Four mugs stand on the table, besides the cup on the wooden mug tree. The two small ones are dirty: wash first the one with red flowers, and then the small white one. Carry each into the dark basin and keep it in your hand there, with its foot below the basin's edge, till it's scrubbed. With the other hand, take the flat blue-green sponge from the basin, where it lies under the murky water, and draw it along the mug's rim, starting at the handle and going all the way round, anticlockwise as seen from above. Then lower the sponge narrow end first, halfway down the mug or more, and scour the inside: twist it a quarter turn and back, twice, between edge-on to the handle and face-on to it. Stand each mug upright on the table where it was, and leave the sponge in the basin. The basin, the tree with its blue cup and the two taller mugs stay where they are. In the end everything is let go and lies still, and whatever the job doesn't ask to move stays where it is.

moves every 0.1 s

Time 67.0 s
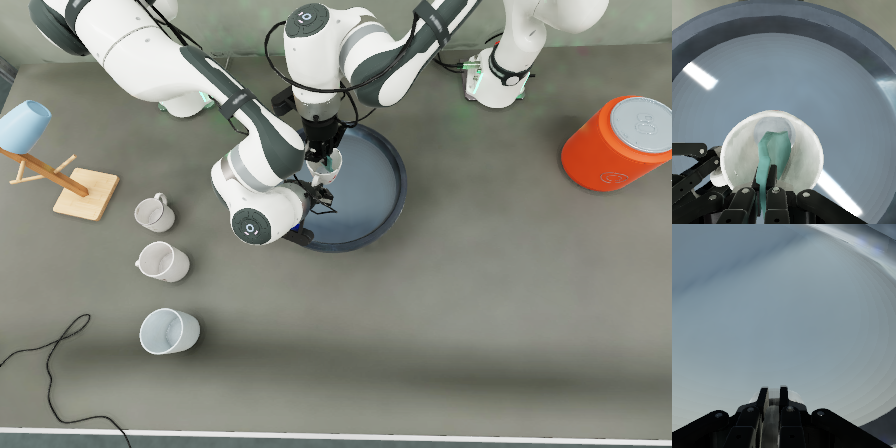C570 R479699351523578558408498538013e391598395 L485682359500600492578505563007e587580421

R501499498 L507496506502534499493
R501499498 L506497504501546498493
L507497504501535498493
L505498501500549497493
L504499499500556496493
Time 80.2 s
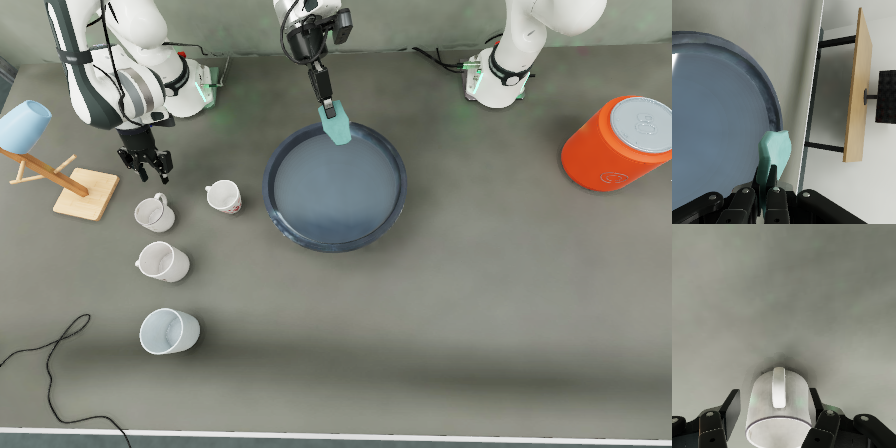C570 R359712364494589454599499484061e381568448 L490654371529556422516417446007e584577434

R496488485494498502500 L490498494495500502493
R497487486494497502500e514504513 L490498494495500502493
R496487486494498502500 L490498495495500502493
R496487486494498502500 L490498495495500502493
R496487486494498502500 L490498495495500502493
R496487486494498502500 L490498495495500502493
R496487486494498502500 L490498495495500502493
R496488487494498502500 L491500496496500501493
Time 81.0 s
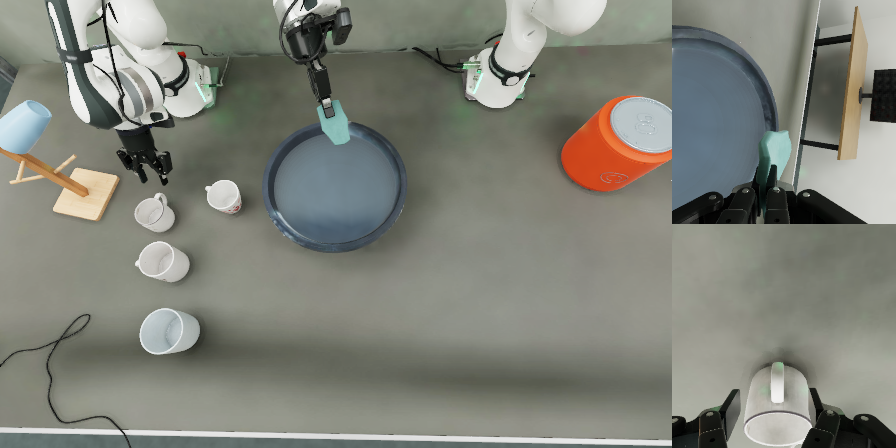C570 R359711362494587452599499485061e382568448 L490653370528554420516416449007e584577434

R496490491495499502500 L493502496
R496494495497500502500 L494502497
R498497498 L495501496
L496499496
L496499497
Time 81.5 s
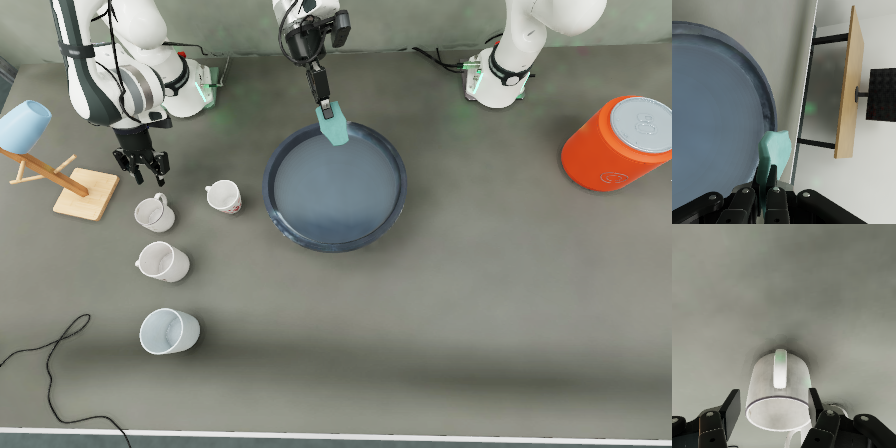C570 R358709360493586449599501487061e384569451 L489654370528552419516415450007e583578434

L496499497
L496499497
L496499497
L496499497
L496499497
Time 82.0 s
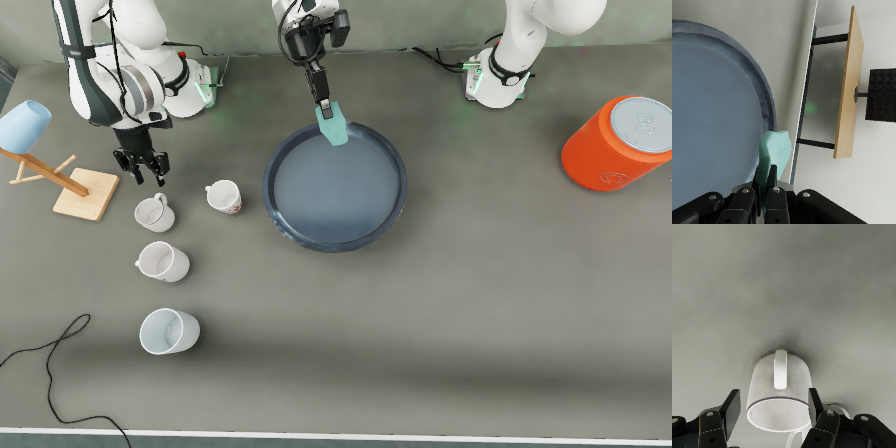C570 R358709360492586449599500486061e385569451 L489653370528552419517415450007e583578433

L497500498
L498501499
hold
hold
hold
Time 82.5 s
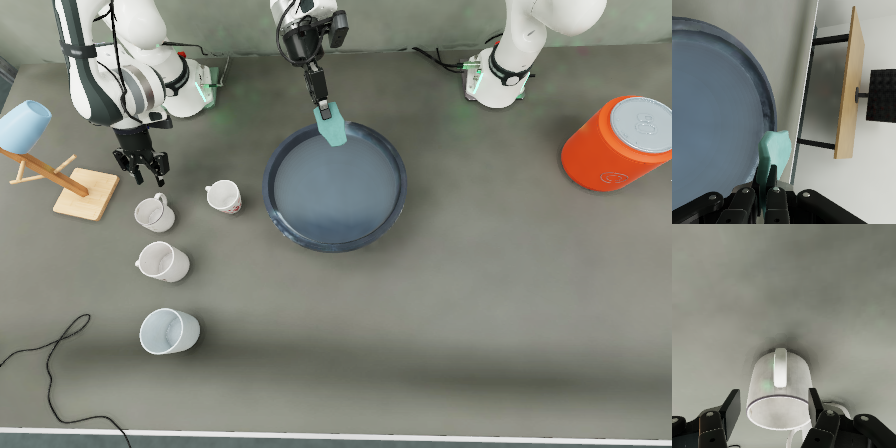C570 R358709360492586449599500486061e386569451 L488654370528553420517415450007e582578433

hold
R500502500
R500503500
R501508497
R501513495500501500500
R501519492500502500500
R501521487499504500500
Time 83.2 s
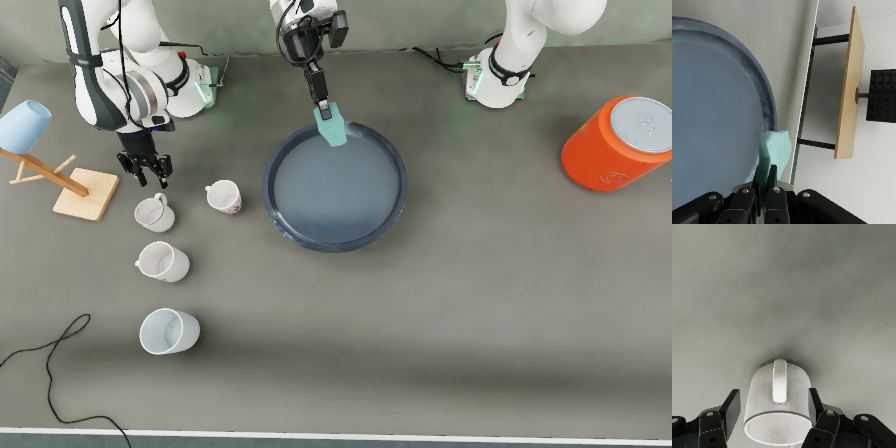C570 R358714360493587450599500485061e389571447 L488654369528553420517415450007e582578433

R501522483499503500500
R501521481498502501500
R501520480497501501500e537523477
R501520479497501501500e542527482
R501517480496501502500
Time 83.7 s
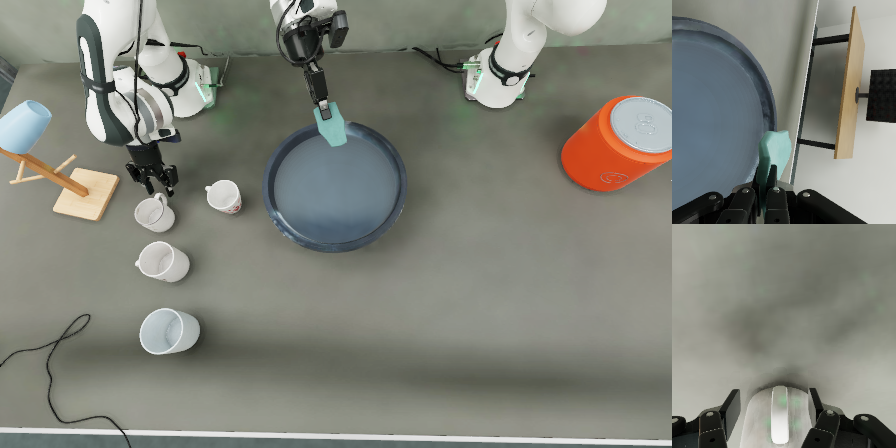C570 R358725359493587452599498484061e398576436 L488654369528553420517415450007e582578433

R501515480497501502500
R502510480497501502500
R504505479496501502500e528521496
R505500479496501501500e521516500
R507497479496500500500
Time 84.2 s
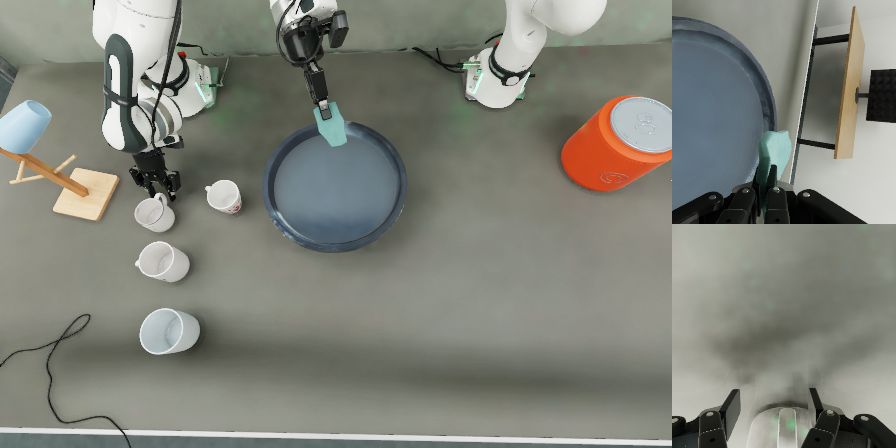C570 R356730358491587452598501483061e408584433 L488654369528553420517415450007e582578433

R508495480496500500500
R509494481496500499500
R510493482496500499500
R511493482497499499500
R511493482497499499500
R511493482497499499500
R511493482497499499500
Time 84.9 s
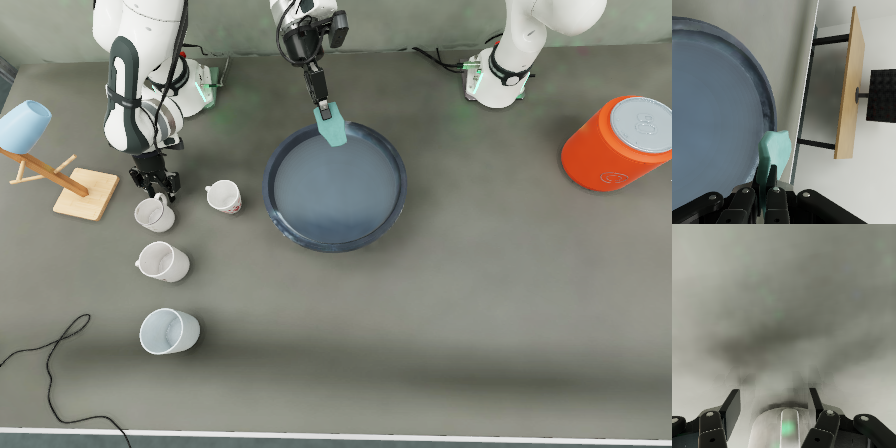C570 R355731358490587452598501482061e410585433 L488654369528553420517415450007e582578433

R511493482497499499500
R509493485497500499500
R505495490
R501497496499501500460
R499497499499501500460
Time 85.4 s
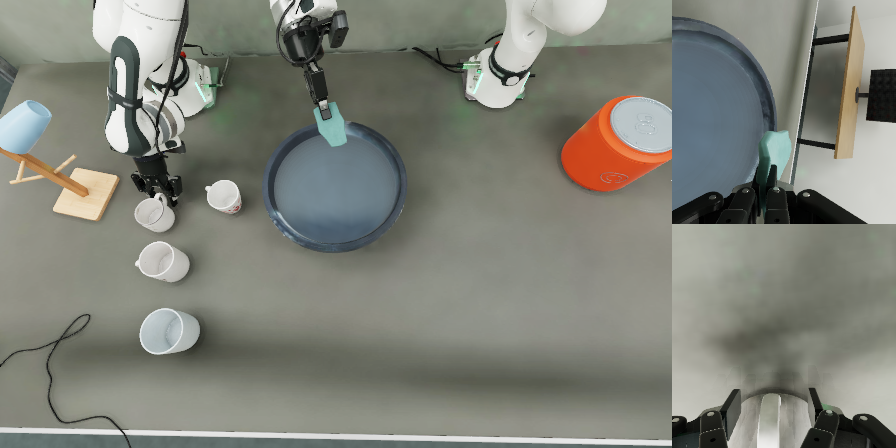C570 R358729353492586450599500484060e410585433 L488654369528553420517415450007e582578433

R498498500499501500460
R498498500499501500460
R498498500499501500470
R498498500499501500481
R498498500499501500485
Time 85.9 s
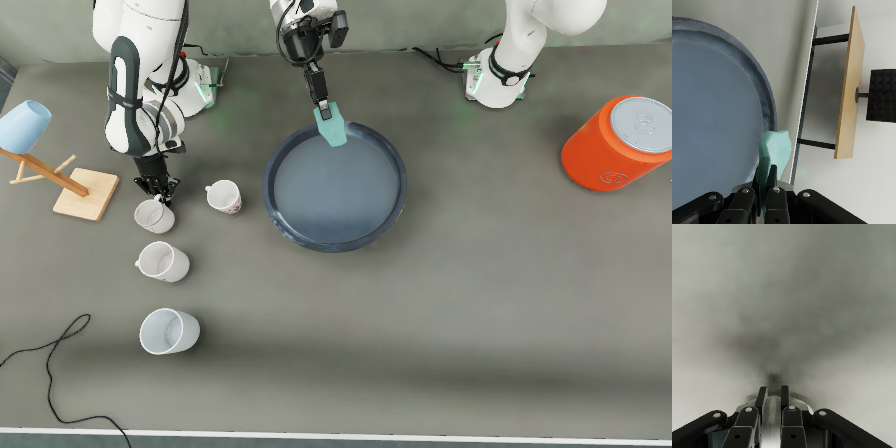C570 R358729353492586450599500484015e410585433 L488654369528553420517415450007e582578433

R498498500499501500485
R498498500499501500485
R498498500
R499498500
hold
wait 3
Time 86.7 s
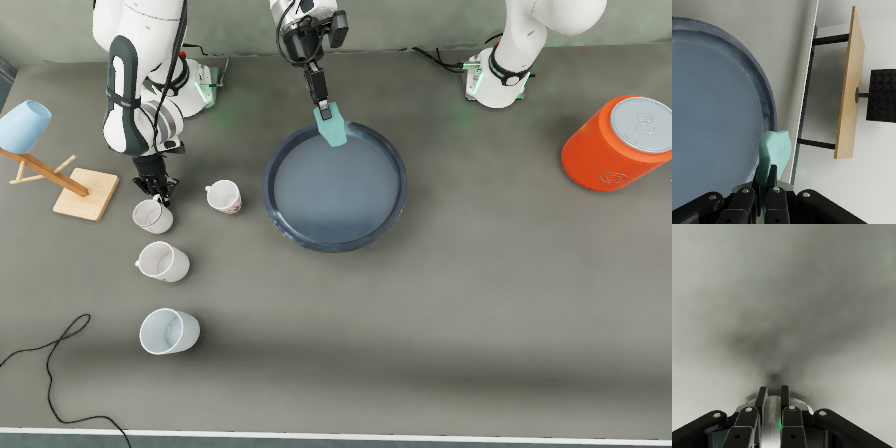C570 R358729353492586449598499483015e410585433 L488654369528553420517415450007e582578433

hold
hold
hold
hold
hold
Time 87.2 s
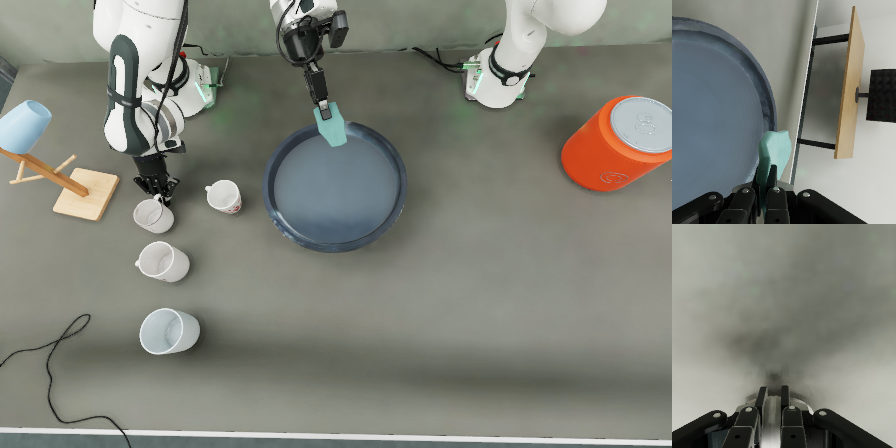C570 R358729353492586449598499483015e410585434 L488654369528553420517415450007e582578433

hold
hold
hold
R500493500
R500486500
R503479500501499500490
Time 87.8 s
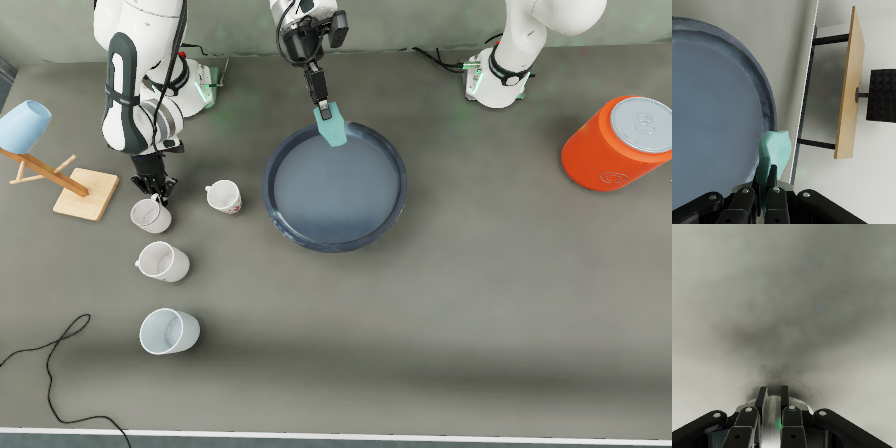C570 R357727352490585448598501482015e409584436 L488654369528553420517415450007e582578433

R508475501501497499490
R516471503503492498490e455465520
R521468504504487497490
R525470504504482496490
R527474505505480495490
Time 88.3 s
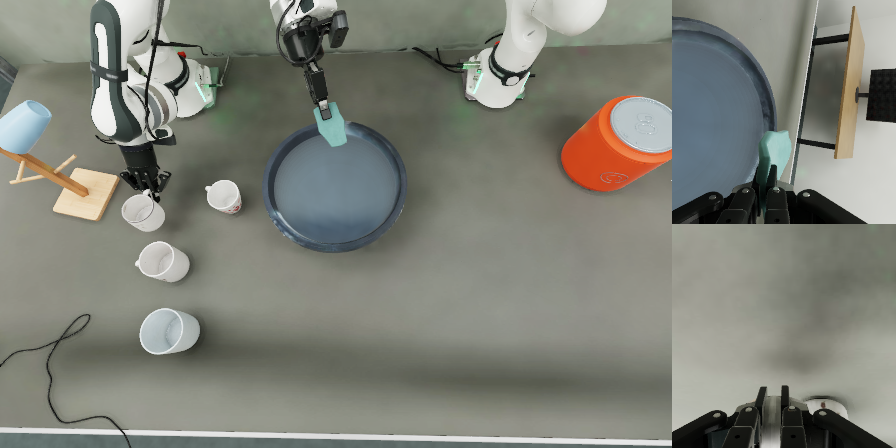C570 R360712349493583444600504494015e401577445 L488654369528553420517415450007e582578433

R527481505506479495490e425464508
R527487504507478496490
R528491501506477497490
R528491498506477499490
R530489494505477499490
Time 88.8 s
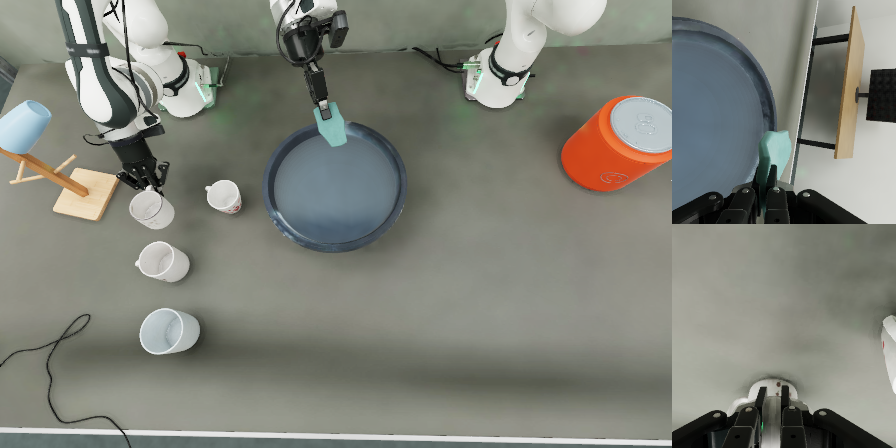C570 R369704347510584447598502522015e383568452 L488654369528553420517415450007e582578433

R534486490504476499490
R538484487503473499490
R538481484502472500490
R540477479501470500490
R543474475501468500490
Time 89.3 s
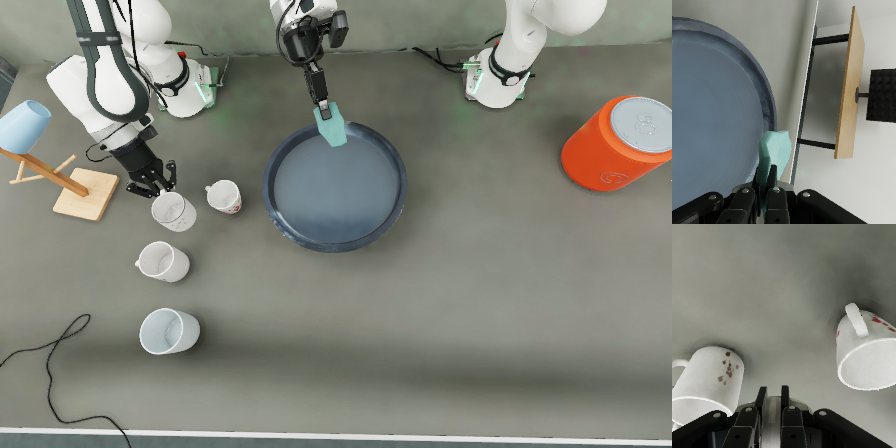C570 R384698341529585456583501556015e380567454 L488654369528553420517415450007e582578433

R546474474501467500490
R547475474501466501490
R548479475502465501490
R549483475502464500490e472496460
R552487477503464499490e466496450
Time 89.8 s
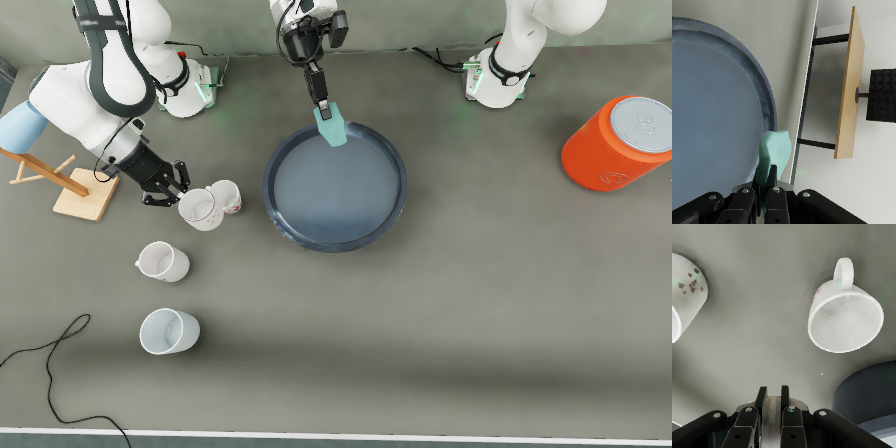C570 R402687334542586472551503586015e378567451 L488654369528553420517415450007e582578433

R554490477503463498490
R557493481503463497490
R559493484503462497490
R561494489503462497490
R563493493503462497490
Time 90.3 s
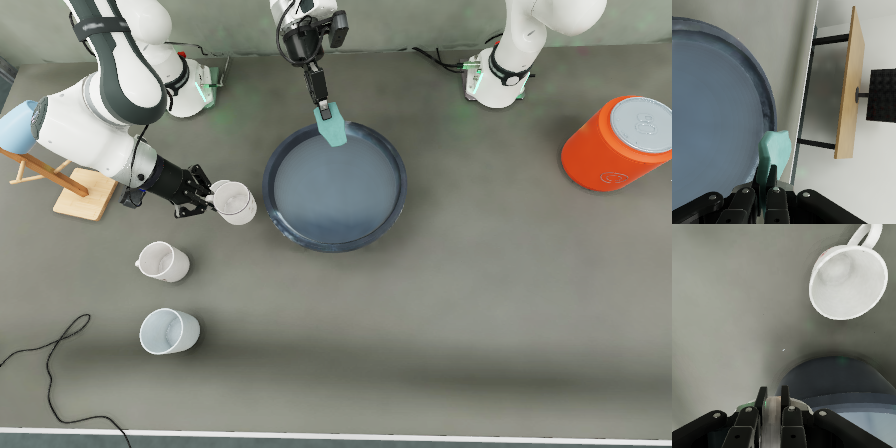C570 R423682331549587495507502600015e369567437 L488654369528553420517415450007e582578433

R563494498503462497490
R563494501502462497490
R562496505502462497490
R562497507502463497490
R561500509502463497490 Le501501495
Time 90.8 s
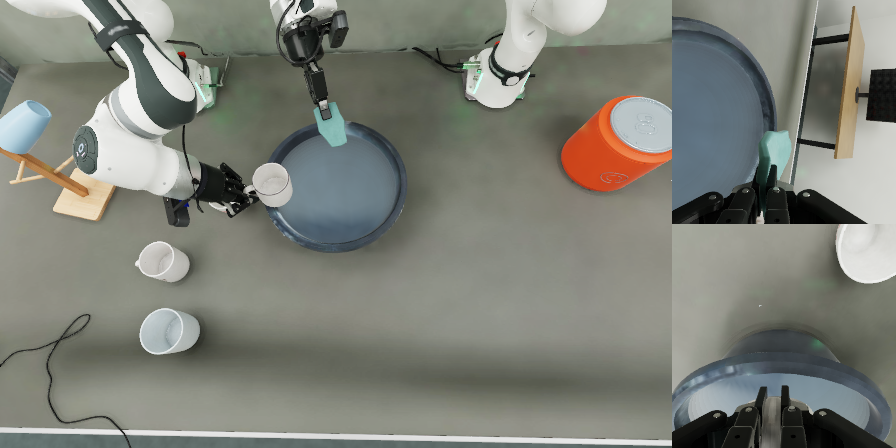C570 R445680336544588519460501592015e363572420 L488654369528553420517415450007e582578433

R560502510503463497490 Le501501495
R558507509503462497490
R556511508503463497490 L502501499
R553521503502465497490e522552436 L500505498
R550529500502468498490e530557440 L498508497500501500493
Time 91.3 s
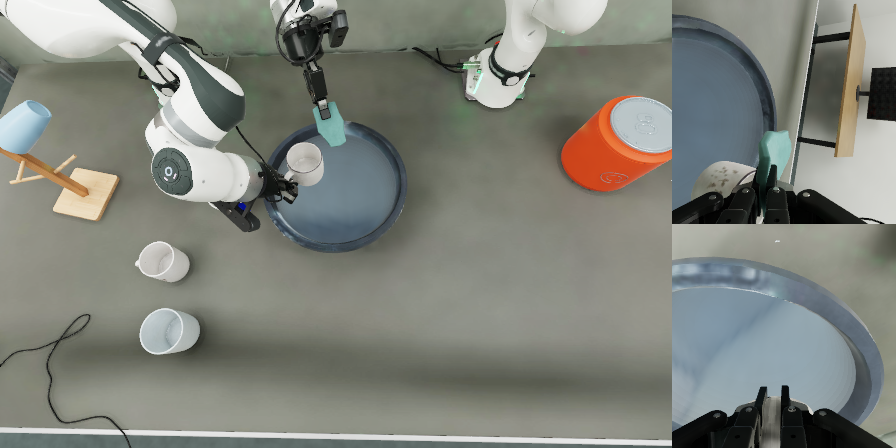C570 R467683345531587538423500563015e367583402 L487653369527553420517415450007e582579432

R542538496502475498490 L487520490500505499493
R535543493502481499490 L477532484500509500493
R521537489502488499490 L468543478500512500493
R510528486502494499490 L465550475501513499493
R501515484501497499490 L471544478501511499493
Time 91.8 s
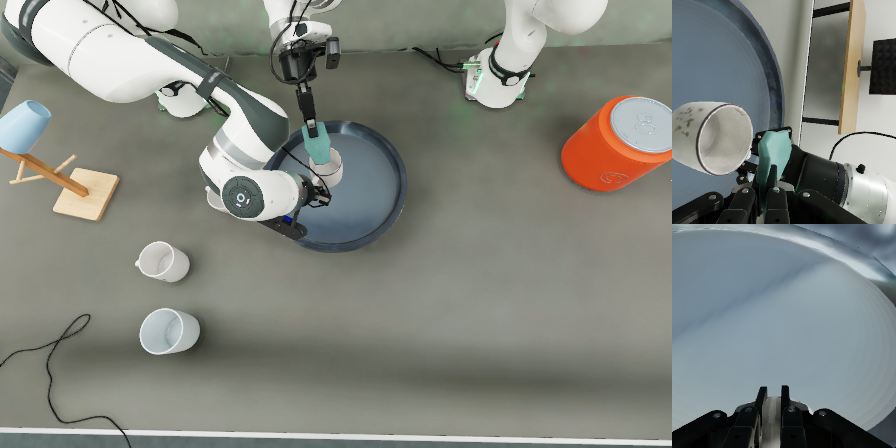C570 R479695348524586545411500546015e376596391 L480662364518552416511414449007e579582428

R496506485 L477534484501509500493
R495501487 L484519490501505500493
R495500489 L488507495
R495501490 L492500497
R495502491 L493498498
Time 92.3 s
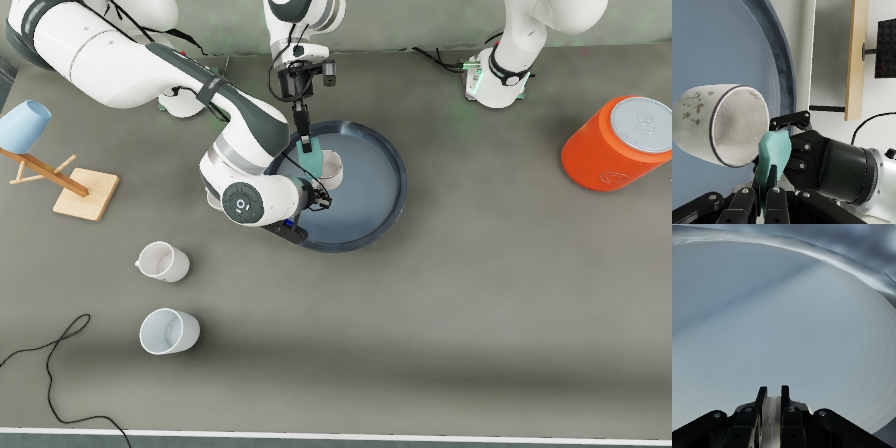C570 R479696346524586545411501546015e376597389 L475671360512552416506415448007e576585424

R495502491 L494499499
R497502492 L494500499
R498502493 L495500499
R498503494 L495501499
R498503494 L496501499
R498503494 L496502499
R498503494 L496502499
R498503494 L496502499
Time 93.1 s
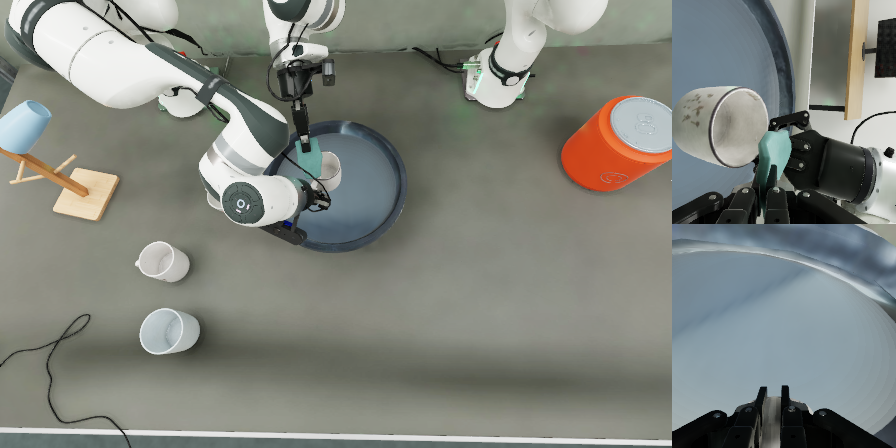C570 R478696345523587545411501545015e376598389 L475671360512552416506415448007e576585424

R499502495 L496501499
R500501497 L496501499
L496501499
L497501500
R501498501 L497501500
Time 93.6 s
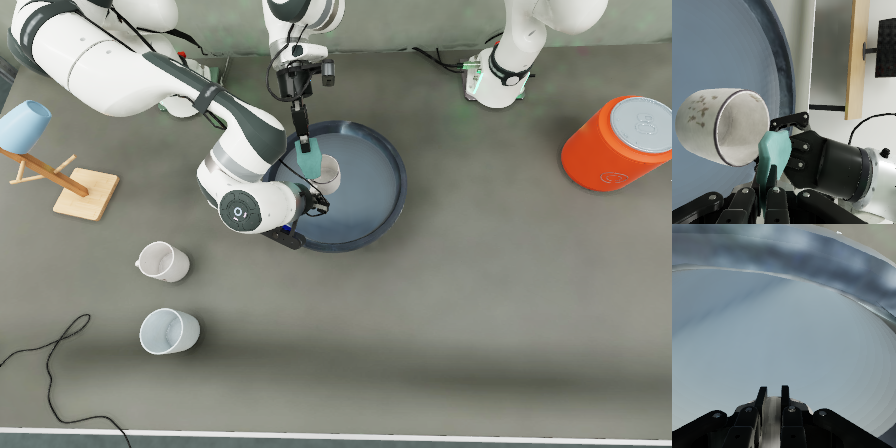C570 R478697344524586546411501545015e375600387 L474671360512552416506415448007e576586424

R501498502 L497501500
R501498502 L497501500
L497501500
L497501500
L497501500
L498501500
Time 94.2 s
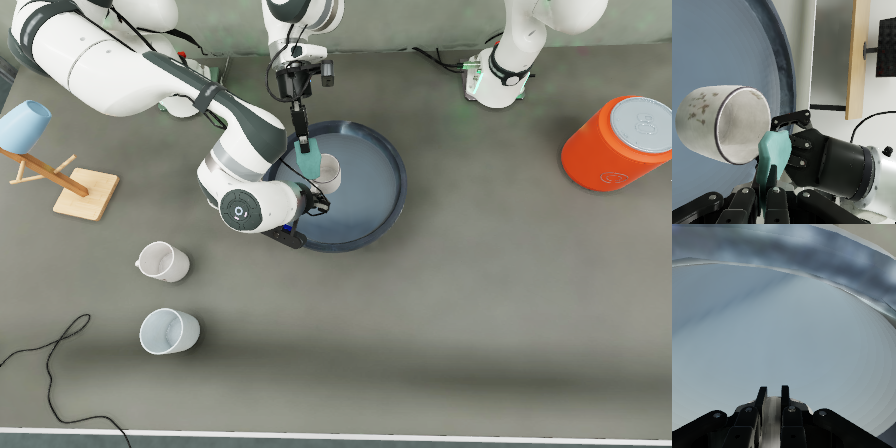C570 R478697344524586546411501545015e375600387 L474671360512553416507415448007e576586424

hold
hold
hold
hold
hold
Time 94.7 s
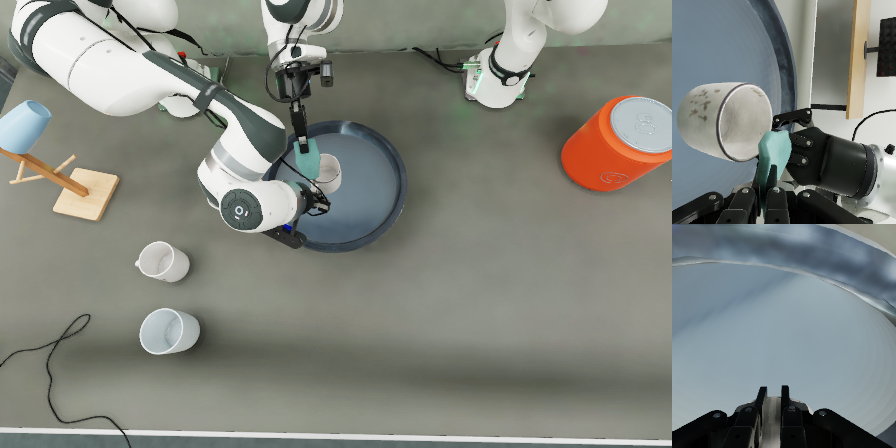C570 R478697344524586546411501545015e375600387 L473672360512553416507415448007e576586423

L501501500
L502504500
L502509500501500500493
L503513500
L503516500502500500493
L504515500
L504515500
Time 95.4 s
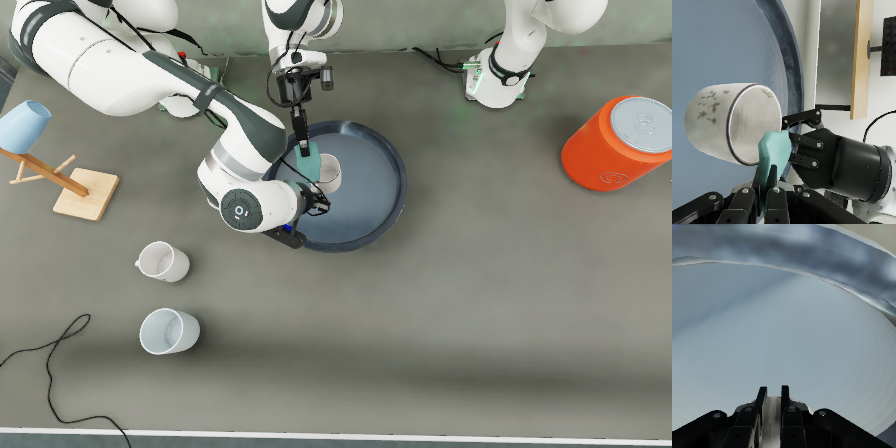C570 R478697344524586546411501545015e375600387 L474676359512554417505416446007e575587423

L504515500502500500493
L504513500
L505513501
L505512501
L505512501
L505512500
L505511500
L505510500
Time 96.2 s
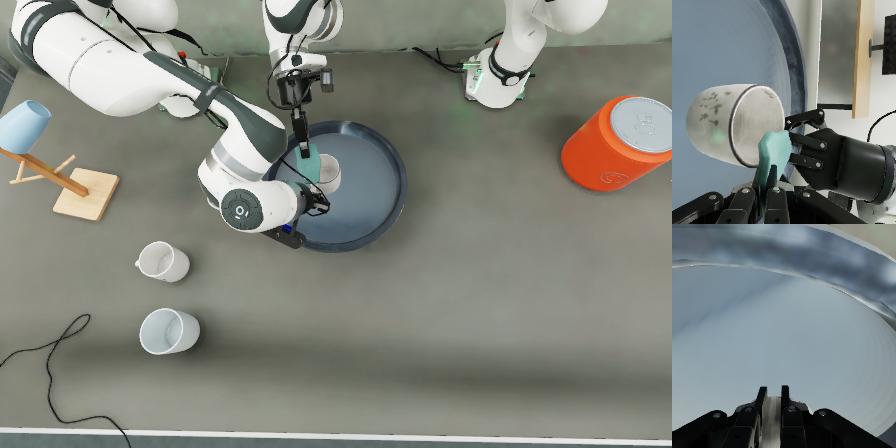C570 R478697344523586545411500545015e375600387 L473677359512554417505416446007e574588422

R501498500 L505509500
R501497500 L505508500
R501497500 L505508500
R501497500 L505507500
R501497500 L505507500
R501497500 L500500500500500500493
R501497500
R501497500
R501498500
R501498501
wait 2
L501501501
L501501501
L501501501
L501501501
L501502501
L503502501501498501493
L505501500502497502493
L509501498502497502493
L513501497502497502493
